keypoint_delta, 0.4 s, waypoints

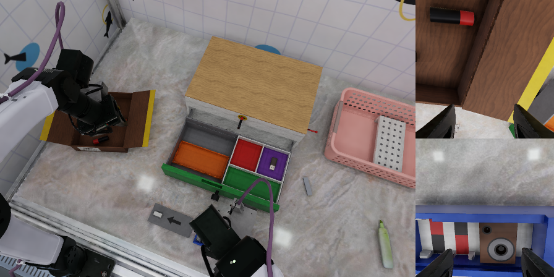R 46 692 18, 0 98 19, 93 7 -36, 50. L -248 649 308, 28 96 10, 90 -29 33, 43. Camera 753, 0 92 38, 100 0 0

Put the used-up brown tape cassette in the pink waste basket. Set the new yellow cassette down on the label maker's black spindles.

R500500500505501497497500501 L492499539465507540482501490
